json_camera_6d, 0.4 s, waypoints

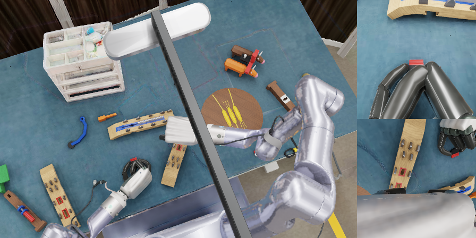R -15 56 1208, -21 33 92, -98 -7 -20, 39, tips -15 95 117, -32 123 143, -31 74 86, -43 74 67, -58 71 57. L -148 143 1285, -23 -39 89, 95 -30 11, 25, tips 20 96 116, 44 113 141, 34 77 77, 47 83 63, 62 81 51. Camera 1262, 0 -35 -94
{"right": {"position": [-0.015, 0.056, 1.208], "rotation": [0.003, 0.942, -0.335, -0.978, -0.068, -0.197], "gripper": 0.039, "thumb": [-0.015, 0.095, 0.117], "index": [-0.032, 0.123, 0.143], "middle": [-0.031, 0.074, 0.086], "ring": [-0.043, 0.074, 0.067], "little": [-0.058, 0.071, 0.057]}, "left": {"position": [-0.148, 0.143, 1.285], "rotation": [-0.225, -0.872, -0.435, 0.947, -0.300, 0.111], "gripper": 0.025, "thumb": [0.020, 0.096, 0.116], "index": [0.044, 0.113, 0.141], "middle": [0.034, 0.077, 0.077], "ring": [0.047, 0.083, 0.063], "little": [0.062, 0.081, 0.051]}}

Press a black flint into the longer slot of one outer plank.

{"right": {"position": [-0.015, 0.055, 1.208], "rotation": [0.002, 0.942, -0.335, -0.978, -0.068, -0.198], "gripper": 0.045, "thumb": [-0.014, 0.095, 0.116], "index": [-0.032, 0.122, 0.143], "middle": [-0.031, 0.074, 0.086], "ring": [-0.043, 0.074, 0.067], "little": [-0.058, 0.071, 0.057]}, "left": {"position": [-0.147, 0.145, 1.286], "rotation": [-0.221, -0.875, -0.430, 0.949, -0.295, 0.114], "gripper": 0.000, "thumb": [0.020, 0.096, 0.116], "index": [0.044, 0.114, 0.141], "middle": [0.034, 0.077, 0.077], "ring": [0.047, 0.083, 0.063], "little": [0.062, 0.081, 0.051]}}
